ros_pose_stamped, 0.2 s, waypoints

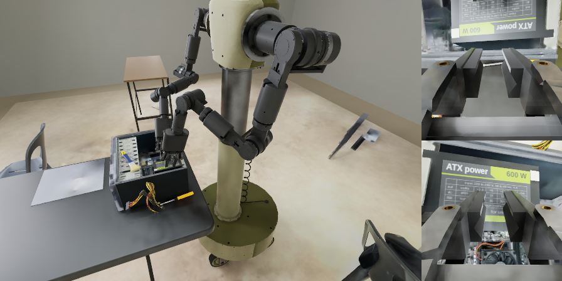R 425 10 186, 16 63 -76, 98 -1 21, 19. L 418 102 225, 19 -24 -95, -98 3 -20, 20. Base. Camera 502 885 876, -28 -78 -56, -94 34 0
right_pose: {position: {x: 0.4253, y: 0.0101, z: 0.1862}, orientation: {x: -0.641, y: -0.685, z: -0.305, w: 0.166}}
right_gripper: {position: 0.0188}
left_pose: {position: {x: 0.4177, y: 0.1019, z: 0.2245}, orientation: {x: 0.678, y: -0.718, z: 0.154, w: 0.014}}
left_gripper: {position: 0.0204}
base: {forward: 0.0000, left: 0.0000, turn_left: 0.000}

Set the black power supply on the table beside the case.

right_pose: {position: {x: 0.4250, y: 0.0031, z: 0.1840}, orientation: {x: -0.641, y: -0.689, z: -0.296, w: 0.162}}
right_gripper: {position: 0.0196}
left_pose: {position: {x: 0.4174, y: 0.0996, z: 0.2227}, orientation: {x: 0.678, y: -0.720, z: 0.148, w: 0.009}}
left_gripper: {position: 0.0203}
